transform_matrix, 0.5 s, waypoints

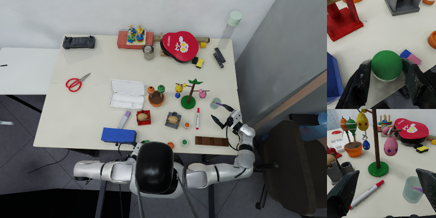R 324 -279 151, 69 71 -17, 72 -70 -1, 82. L 152 82 34, 75 -43 -51, -49 -87 0, 41. Camera -5 -18 1004, 35 2 -94, 6 -100 0
right matrix: 0.127 0.716 0.687 0.324 0.119 -0.698 0.706 -0.279 0.985 -0.008 -0.174 0.151; gripper: 0.082
left matrix: 0.439 -0.494 0.751 0.152 -0.250 -0.870 -0.426 0.082 0.863 0.000 -0.505 0.034; gripper: 0.041

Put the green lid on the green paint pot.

right matrix: 0.127 0.716 0.687 0.324 0.118 -0.698 0.706 -0.279 0.985 -0.008 -0.173 0.150; gripper: 0.083
left matrix: 0.212 -0.877 0.431 0.164 -0.322 -0.479 -0.816 -0.017 0.923 0.034 -0.384 0.053; gripper: 0.000
